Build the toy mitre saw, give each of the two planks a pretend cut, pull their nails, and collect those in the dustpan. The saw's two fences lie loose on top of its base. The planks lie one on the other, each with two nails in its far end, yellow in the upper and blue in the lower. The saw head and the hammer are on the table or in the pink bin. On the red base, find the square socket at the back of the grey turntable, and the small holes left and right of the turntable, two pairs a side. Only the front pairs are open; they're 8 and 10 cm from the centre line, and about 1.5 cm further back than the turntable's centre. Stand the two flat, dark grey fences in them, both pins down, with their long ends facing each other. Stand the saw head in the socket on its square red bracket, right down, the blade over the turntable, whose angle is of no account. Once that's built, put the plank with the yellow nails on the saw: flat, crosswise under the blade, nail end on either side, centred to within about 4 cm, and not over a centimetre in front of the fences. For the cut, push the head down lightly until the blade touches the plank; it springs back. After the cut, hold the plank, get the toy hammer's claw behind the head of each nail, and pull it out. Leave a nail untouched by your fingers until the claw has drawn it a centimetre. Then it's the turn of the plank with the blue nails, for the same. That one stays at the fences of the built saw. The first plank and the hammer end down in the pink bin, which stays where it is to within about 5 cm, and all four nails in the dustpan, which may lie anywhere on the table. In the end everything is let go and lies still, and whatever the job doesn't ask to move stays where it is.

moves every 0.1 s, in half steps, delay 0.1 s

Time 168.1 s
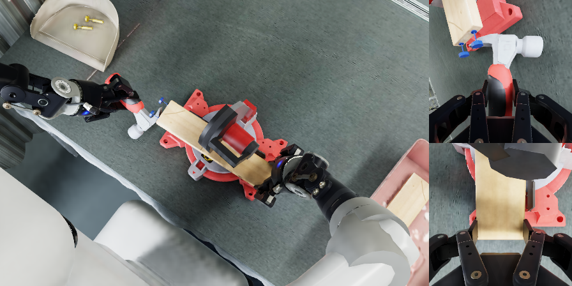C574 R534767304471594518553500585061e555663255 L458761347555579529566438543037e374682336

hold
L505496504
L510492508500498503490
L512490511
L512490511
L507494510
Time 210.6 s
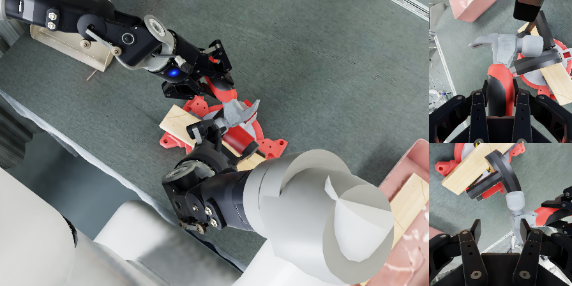C574 R513707306529578555461457581056e529610259 L511709332558581500575447540037e416651346

R491496501503494493500 L511494495502502499490
R493496500503494493500e493502505 L509494496e507512500
R494500499e500502503 L505496497e501518502
R494498499502496496500 L508496494502502499490
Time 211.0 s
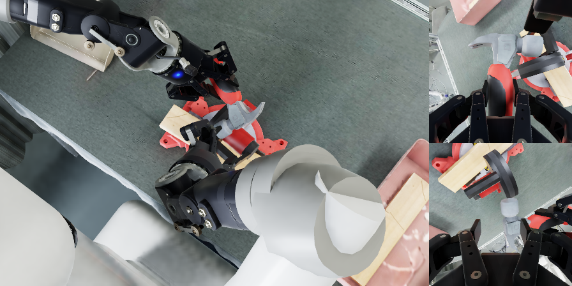C574 R512706306530576557457457579056e528610260 L512707331559581500575446538037e418652346

R494498499502496496500 L508496497
R494500499 L504496499
hold
hold
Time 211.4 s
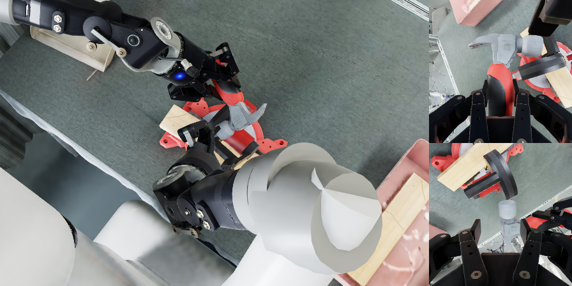C574 R511706306531575558455458578056e527610261 L513707331559581500575446537037e418654346

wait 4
R497508510501494492500
R495514518503488483500
R497524524502486482500
R498526526501488484500e505542531
R502518516500494490500e524540517
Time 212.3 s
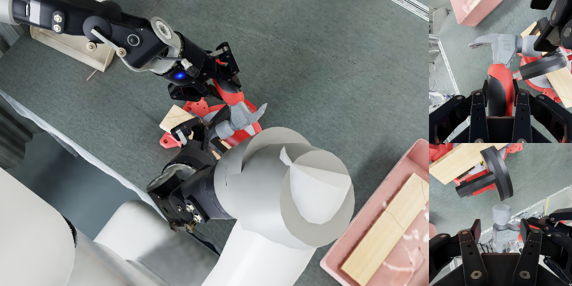C574 R510708311533570563443462573056e523613265 L513707331559581500575445537037e418654346

R502518510
R506516515502500499500
R508516514500498497500
R505514511e527530503
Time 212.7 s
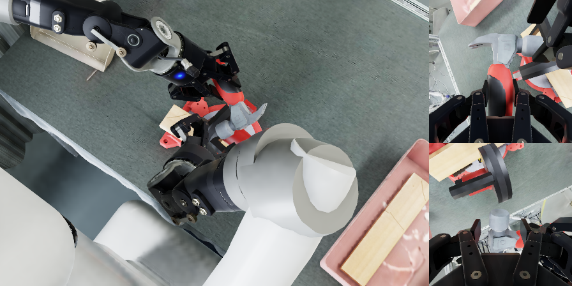C574 R511712314534568564440463571056e526619268 L513707331559581500575445537037e418654346

R503510505e534530500
R505510504
R506508508
R507510510
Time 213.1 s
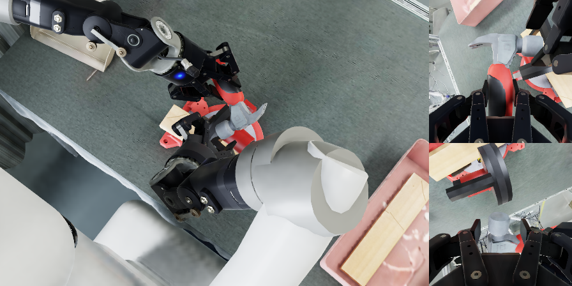C574 R511713315534568565439463571056e529623269 L513707331559581500575445537037e418654346

R509512509e522524499
R505508504e525526497
R503504500498502501460
R503502500500500500460
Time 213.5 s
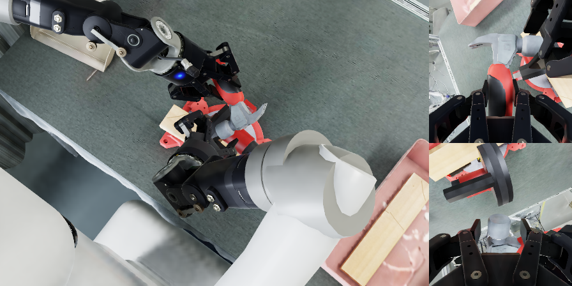C574 R512715316534568564439464571050e532626269 L513707331559581500575445537037e418654346

R503502500500502500460
R501500502500502500469
R501500502500500500469
R501500502500500500469
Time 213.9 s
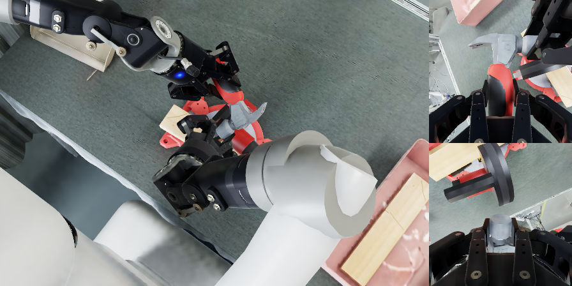C574 R512715316535569564440464571031e532626269 L513707331559581500575445537037e418654346

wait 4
L499502498500500500514
L500502497500500500514
L499500498498500501511
hold
